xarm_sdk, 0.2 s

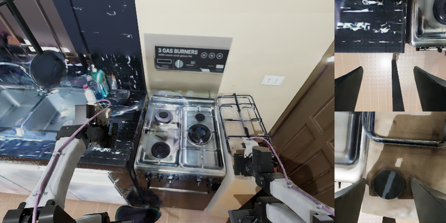R 225 -318 12, 71 -2 -71, -3 -100 0, 69. L 307 301 189, 56 -9 -82, -17 -98 -1, 75. Camera -114 51 821, 67 -3 -74, -8 -100 -3
right.set_servo_cartesian([224.7, -317.7, 12.2, -179.7, -45.0, -2.0])
right.set_gripper_position(678)
left.set_servo_cartesian([306.9, 301.3, 189.3, -179.4, -34.7, -10.3])
left.set_gripper_position(736)

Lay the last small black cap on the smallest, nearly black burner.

right.set_servo_cartesian([221.8, -317.9, 9.3, -179.5, -44.5, -2.2])
right.set_gripper_position(643)
left.set_servo_cartesian([307.0, 301.3, 189.5, -179.4, -34.7, -10.2])
left.set_gripper_position(740)
